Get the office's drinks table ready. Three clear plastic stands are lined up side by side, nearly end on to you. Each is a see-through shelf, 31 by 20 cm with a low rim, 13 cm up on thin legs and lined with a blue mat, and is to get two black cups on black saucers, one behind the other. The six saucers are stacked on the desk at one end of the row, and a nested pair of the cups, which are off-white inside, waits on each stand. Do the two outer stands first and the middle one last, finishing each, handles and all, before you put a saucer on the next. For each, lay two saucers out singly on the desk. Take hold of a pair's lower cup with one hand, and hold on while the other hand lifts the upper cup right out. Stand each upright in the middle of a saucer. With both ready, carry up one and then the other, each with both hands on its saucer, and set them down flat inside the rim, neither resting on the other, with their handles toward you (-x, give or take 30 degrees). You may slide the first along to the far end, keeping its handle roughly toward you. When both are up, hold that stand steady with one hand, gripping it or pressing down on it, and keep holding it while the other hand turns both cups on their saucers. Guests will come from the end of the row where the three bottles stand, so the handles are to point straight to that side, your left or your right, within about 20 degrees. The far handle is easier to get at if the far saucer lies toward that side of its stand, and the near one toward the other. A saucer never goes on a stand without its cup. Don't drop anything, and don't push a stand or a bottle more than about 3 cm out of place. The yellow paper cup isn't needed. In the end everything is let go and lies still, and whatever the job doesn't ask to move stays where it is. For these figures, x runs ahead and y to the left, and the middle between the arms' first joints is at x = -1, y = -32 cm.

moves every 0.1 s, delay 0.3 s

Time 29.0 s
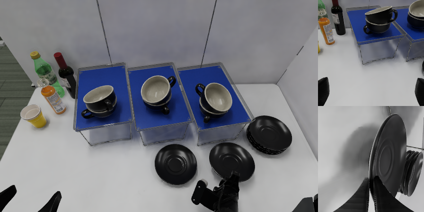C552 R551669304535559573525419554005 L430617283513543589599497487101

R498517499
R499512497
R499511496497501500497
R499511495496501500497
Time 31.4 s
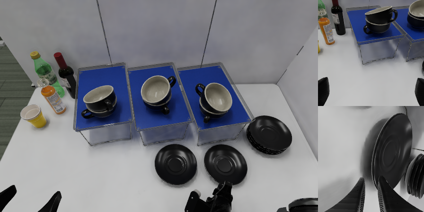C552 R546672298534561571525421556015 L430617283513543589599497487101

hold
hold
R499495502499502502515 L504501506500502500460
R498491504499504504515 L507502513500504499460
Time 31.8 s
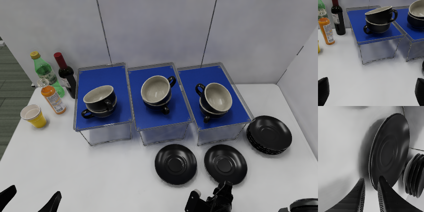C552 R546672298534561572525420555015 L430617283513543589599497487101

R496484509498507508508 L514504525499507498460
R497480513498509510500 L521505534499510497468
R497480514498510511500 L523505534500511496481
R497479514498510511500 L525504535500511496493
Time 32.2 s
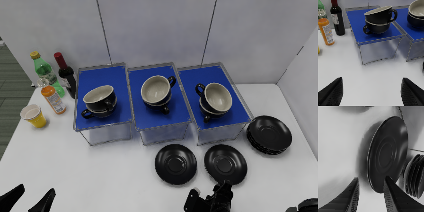C552 R545670299533562571529422555029 L431618285514544589599498486062

R497478515497510512500 L527505535500511496500
R497477516497510512500 L528505536501511497500
R498477517497510512500 L530505535501510497500
R498477518497510513500 L531505534501509497500
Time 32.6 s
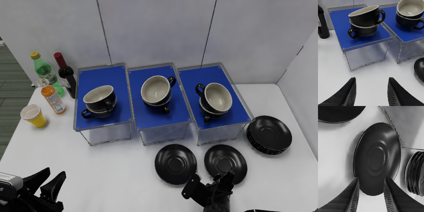C552 R543661304531569566547429552029 L439620297527545585596495473036

R498478518497510513500 L531505533501508496500
R497478518497510514500 L532506531501507497500
R496478519497509514500 L534507530501506498500
R496478519497509515500 L535506529501506498500
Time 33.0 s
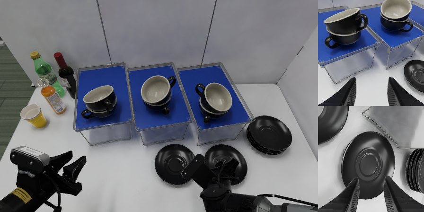C552 R542654309529574561560436548029 L448622307537545581592493462036

R495478520497508515500 L537503527501505498500
R495478520498508516500 L538500527502504497500
R494478520498508516500 L538500525502503497500
R494477521498508516500 L540500524502501498500
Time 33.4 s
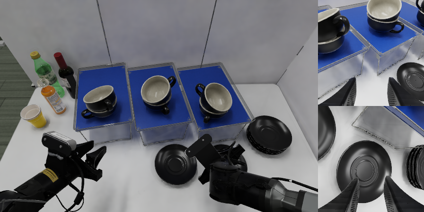C552 R542646315526580555575448541029 L458627315544546577589493454036

R494476522499508516500 L541500522502501499500
R495477522499507515500 L540501521
R496477522499508515500 L539501520502499500500
R496477523499508516500 L540502519
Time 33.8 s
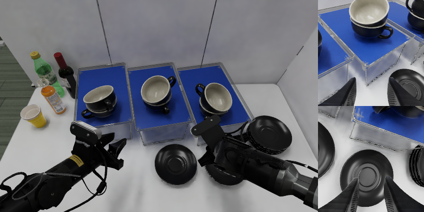C552 R542639322519585550586462533029 L471629323548546575586492449036

R497479522498508515500 L540503518502500501500
R498481523497508514500 L541503517
R498482523497508514500 L542504516502500501500
R498483524498508514500 L542504515
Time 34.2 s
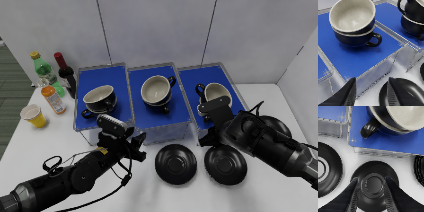C552 R541630328509588548594478524029 L485631328549545575585493449036

R498484524498508515500 L542504514502499500500
R497484526498509515500 L542505514502499500500
R497485526497509515500 L542505513502499501500
R497488527497508515500 L542505512502499501500
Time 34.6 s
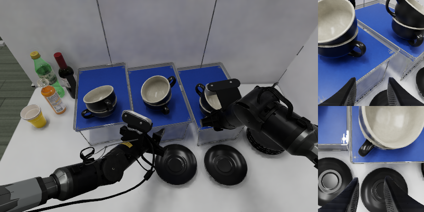C552 R541623335499590544599494515029 L498633333549545575585495447036

R496491528497508515500 L542506512503498501500
R496492529497508514500 L542506511502498501500
R494497530497508513500 L539506510502498501500
R494500529497507512500 L535505509
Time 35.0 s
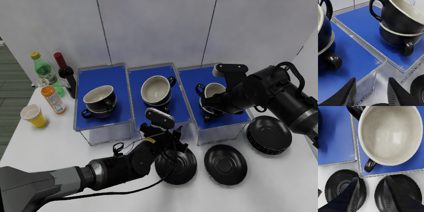C552 R540617344487590541599513503029 L514636338548544576585498448036

R494503526497506510500 L529504508502499500500
R495503523497506509500 L524503506
R496503519498505508500 L520502504
R498502514499504505500 L513501502
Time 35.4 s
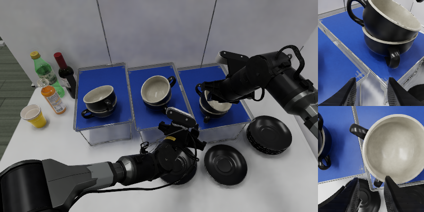C552 R538617352479590539597525495029 L526639341547544577586500448036

R499502513500503504500 L511500502
R499502513500503504500 L510500502
R499502514500503504500 L511500502501499500500
R499503513499503504500 L511500502
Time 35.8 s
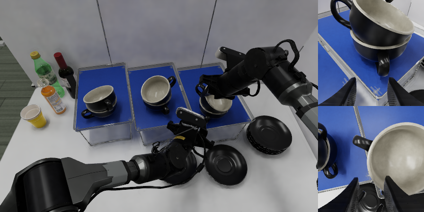C552 R537617355475590537595530492029 L530640342546543577586501448036

R499503513499504504500 L511500501
R499503513499504504500 L511500501
R500502511500503503500 L508499501
R501502509501502502500 L506499500
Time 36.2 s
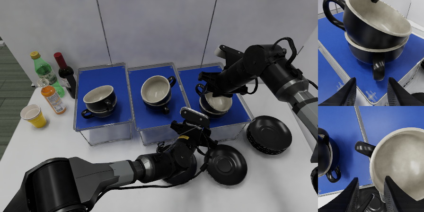C552 R536618358473589536594533490029 L533641343546543578586501449036

R502501507 L503499500
R502501507 L503498500
R502501507 L502498499
R502501506 L502498499
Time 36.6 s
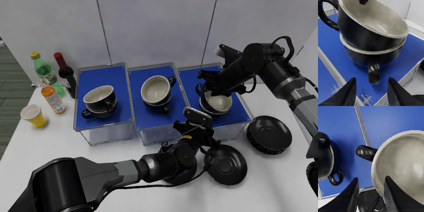C552 R536618359471589535593535488029 L535641343546543578586502449036

R501500506 L502499499
R500500505
R500500504
R500499502
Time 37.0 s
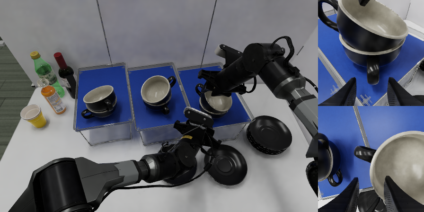C552 R536619360471589535593535487029 L535641343546542578586501449036

hold
hold
hold
R500500500 L501501503
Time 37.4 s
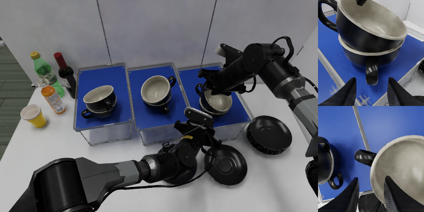C552 R536619361471589536592536487029 L536641343546542578586501449036

R500501501 L503501505
R498506502 L506504511501500500500
R496510504 L507506515
R494517506 L506507516
R493522506 L505506514
R494520504 L504503508
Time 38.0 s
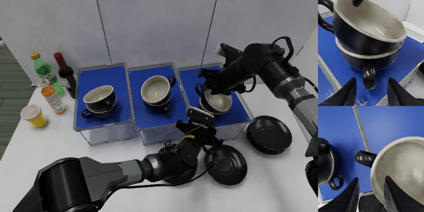C552 R536619362471588538592536487029 L538642345545542579586501450036

R494515502 L502502504
R495509499 L501501502
R496507498
R497506497 L500501501499500500464
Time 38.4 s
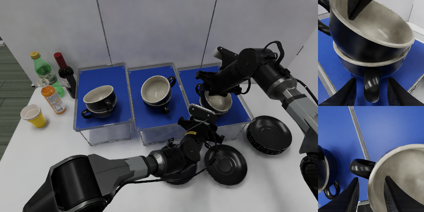C552 R535624364471588538592536486029 L539643348545541579587502450036

R497505497 L500501501499500500464
R497505497 L500501501499500500478
R497505497 L500501501500500500487
R498504498 L500501501500500500486
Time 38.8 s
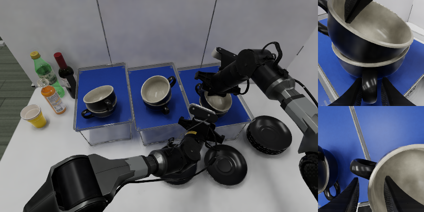C552 R535624364471588538592536486029 L539643349545541579587502450018

R499503498 L500501501500500500486
R500501499500499499472
R500500499500500499472
R500499500500500499485
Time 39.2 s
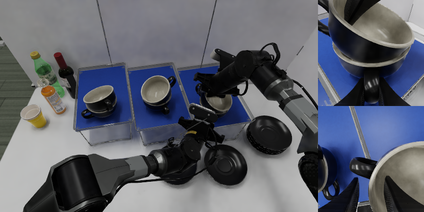C552 R534625364471588537592536486029 L539643349545542579587502450014

R500499500500500500494
R500499500500500500494
R500499500500500500494
hold
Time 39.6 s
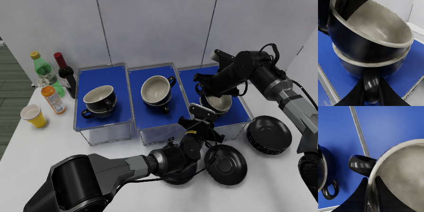C552 R534626364471589536592536486007 L539643349545542579587501450014

hold
R500492500
R501485499502500500494
R501472499504501501494
R501460499506501502495
R501452502508502503495
R501450505509502503495
R501460505508502503495
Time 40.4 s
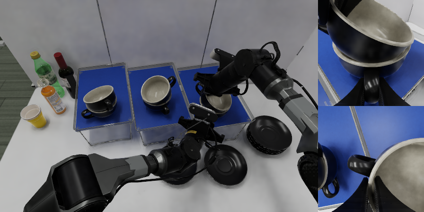C552 R534623363471589536593535486006 L539643349545541579586502450014

R500469509508501503495
R499476513507501502495 L500499499
R498478515507502502495
R499481513506502502495 L500495499
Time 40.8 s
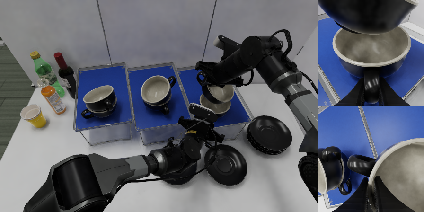C552 R534614365470586541592538487006 L539643349545541579586502450014

R500484508505501502495 L500492499
R501485506505501502495 L500489499
R501486505505501501495 L500487499
R501485505505501501495 L500486499
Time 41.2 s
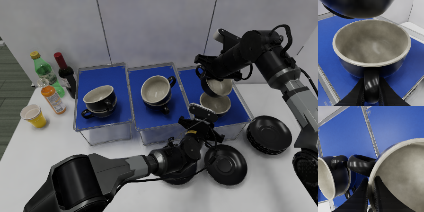C552 R533611368469584544591539488006 L539643349545541579586503450014

R501485504505501502495 L499483499
R501485503504501502495 L499481499
R501486503504501501495 L500482499
R501486503504501501495 L500483499501500497490
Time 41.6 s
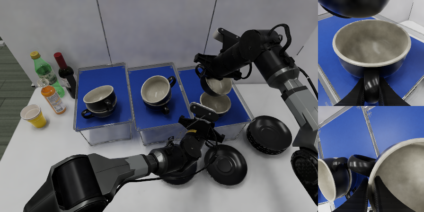C552 R533610369469584544591539488006 L539643349544543579586504450014

R502489502504501501495 L501483499501500496490
R501492501 L501483499501500496490
R501494501 L500483499501500497490
R501496501 L500483500501500497490
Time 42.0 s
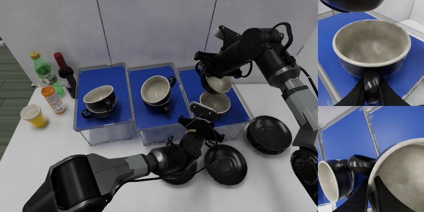C552 R533609370469583546591540488006 L539643349544544578586504450014

R501498501 L500484500501500497490
L500486500
L500489501
L500493501
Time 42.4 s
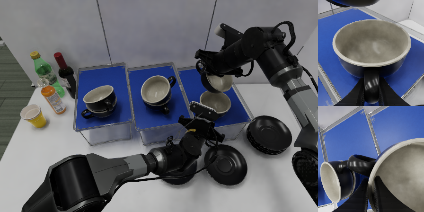C552 R533607370469582548591541489006 L539642348545544578586502450014

L500497501
L500498501
hold
hold
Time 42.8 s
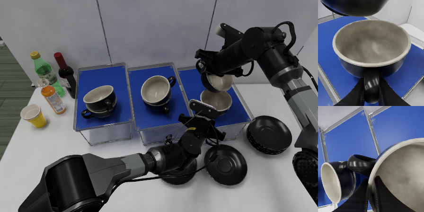C552 R533607370469582548591541489006 L539639349545543578586501450014

hold
R504497496501498499495 L498497498
R507494493503496498495 L496496495501499500490
R515488484506490494495 L490493488502498499490
R523484477509486492495 L485493481502496499490
R520486482508488493495 L488496483502497499490
R520489479508486493495 L486496481503497499490
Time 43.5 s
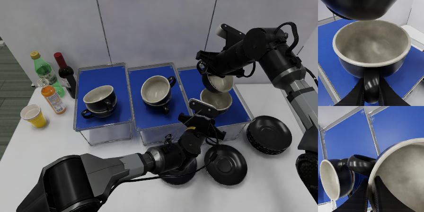C552 R534606368469582548592539492006 L538638348545542579587501450014

R520492475508484492495 L483495479503497499490
R515496480506487494495 L486497484503497500490
R514499478505485493495 L484498482503497500490
R513504475505483492495 L481499479503497500490
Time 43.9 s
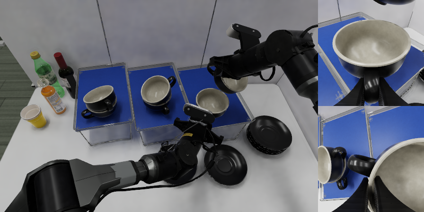C552 R542602359469580551595530511006 L533635341543539581588500453014

R513512469505479490495 L477502475504496499490
R512516467505477489495 L476503474504496499490
R510520468504476489495 L476505474504496499490
R508523469503476489495 L476506474503496499490
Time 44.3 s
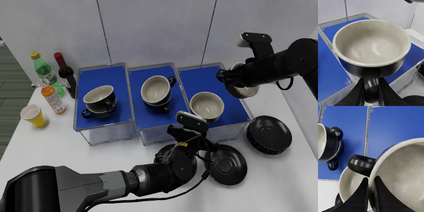C552 R547602350468580550594519529006 L528633335541537583590499456014

R506526470502476490495 L477509474503495500490
R505528470502476490495 L477512475503495500490
R504530470501476490495 L479517476502495501490
R503532470501476491495 L480522477501495501490
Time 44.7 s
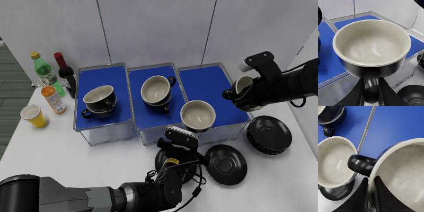C552 R551609340467583545586507551006 L521634327539535585591498459014

R503532471500476491495 L484526480500495502490
R502533472500476491495 L485530481499495502490
R503532473499476491495 L487535484499494503490
R503533473499476492495 L488540486499494504490
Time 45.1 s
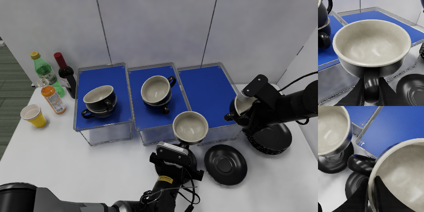C552 R553619329466587537570497572006 L516638319536535587593498462014

R504533475498476492495 L489542489499494505490
R505533476497476491495 L489541491499494505490
R506534478497476491495 L489541492499494505490
R506535480497475491496 L488541493499494505490
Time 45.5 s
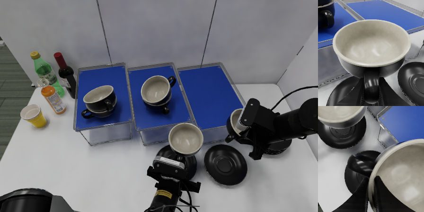C552 R554631318467591526544490589006 L514649313531538587594497467014

R506537484496475491496 L488538494499494505490
R505539487495475491496 L489535495500494504490
R504540490494476492496 L490524497501495504490
R503537492494478493496 L492515499502496503490
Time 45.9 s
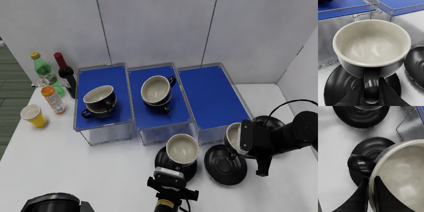C552 R557641311471594517518487598006 L512660310526542587596499472014

R502530493495483494496 L493508500503497502490
R501526494495486495496 L493505501503498502490
R501523494495488496496 L493504501503498502490
R500521494494489497496 L493504501503499503490
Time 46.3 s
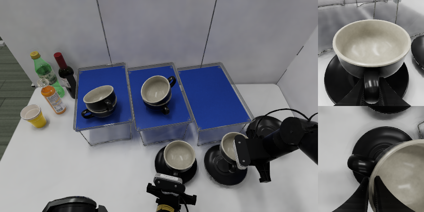C552 R559651310477597509494489599006 L511666309523544587597500475014

R500518493494491498496 L493504501503499503490
R500516493494492498496 L493504501503499503490
R499514492495494499496 L494504501503499502490
R499514492495494498496 L495503500
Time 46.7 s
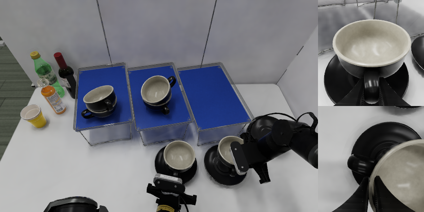C552 R560656310481598506482490598006 L511666309523543587597500475014

R499515492494494498496 L497502500
R499514492494494498496
R499512492494496499496
R499508492495498500496
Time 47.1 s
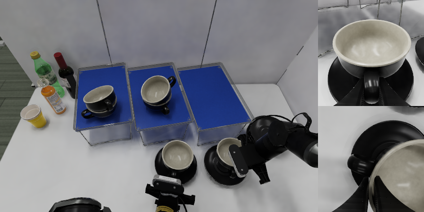C552 R560659310483598505476491597006 L510667309521542588597501476014

R499507492495499500496
R499507491495499500496
R498506491495499501496
R498505492495499501496
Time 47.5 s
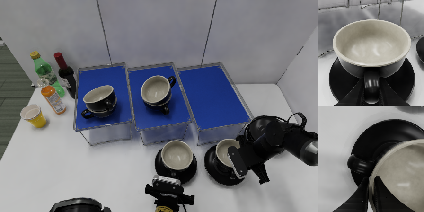C552 R561660310484599504473492596006 L510667310521542588597502476014

R499503495497499501496
R499501496
R498500497
R499500497
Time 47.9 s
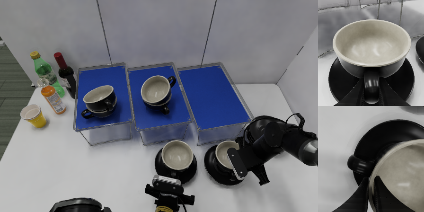C552 R561662309484599501472494596006 L510667309521542588597502476014

hold
hold
hold
hold
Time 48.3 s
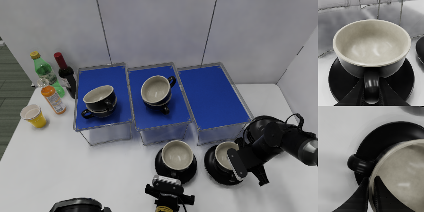C552 R560662308483599500472495596006 L510667309521542588597502476014

hold
R499504501 L499505499499500501490
R499508500 L499509499
R499514501501500500496 L500515499
R499518502502500501496 L500519498499500501490
R499517505503500501496 L500516499
R500513505503500500496 L501511499
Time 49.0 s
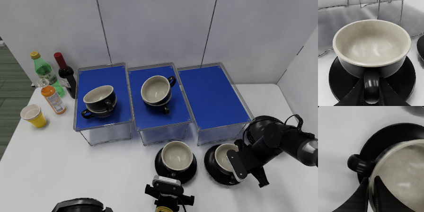C552 R560664307483598498472497596006 L509669309521542588597503476014

R500507505 L501505500
R501504505 L502501500
R501503504
R501502503
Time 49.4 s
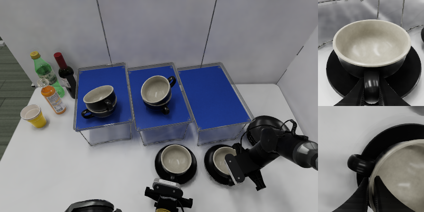C552 R560668307482598499471495596006 L509673309520543588597505476014

R501502503501501500525 L501501500500499499522
R501502503501501500525 L501501500500499499522
R501502502501500500517 L501501500499500499518
R501502501 L501505498
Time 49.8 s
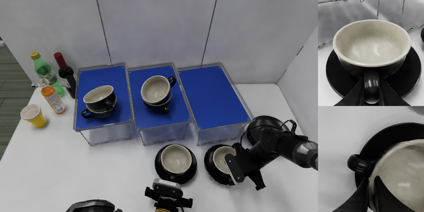C552 R560668307482598500471495596012 L509673309520542588597504476017

R501502499 L501506498
R501502499 L500506498
L500505498
L499503499
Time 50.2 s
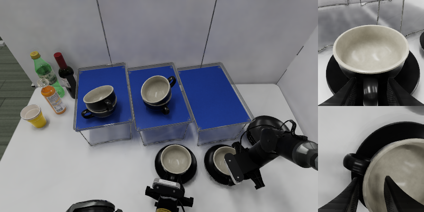C552 R560668308482598502471493596029 L509672310520540589597503476035

L499502500
R501494499 L498497495
R502487499 L496493490
R503477500 L494488484
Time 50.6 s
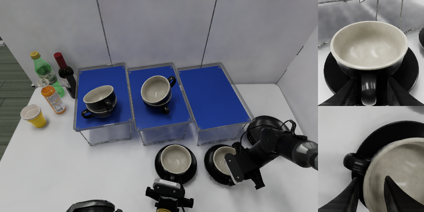C552 R560669308482598501471494596029 L510673309521542588597503475035

R504469501 L492483480
R504474501 L492486486
R503483501 L492490494
R503491500 L493494499502498501500
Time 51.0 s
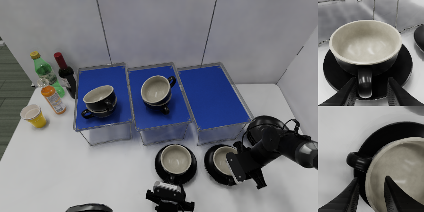C552 R560664308481598501472493596029 L510671304523543587597502474035

R502493501 L494495501
R502494502 L495496501
R502494502 L495496501
R502494502 L496497501
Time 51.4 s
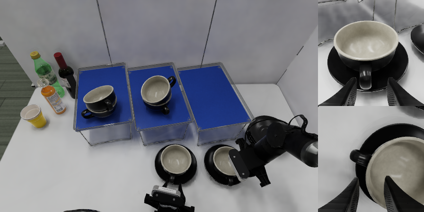C552 R560661308481598501471494596029 L509669303522543588597502474035

R502495501 L497498500
R501497501
hold
hold
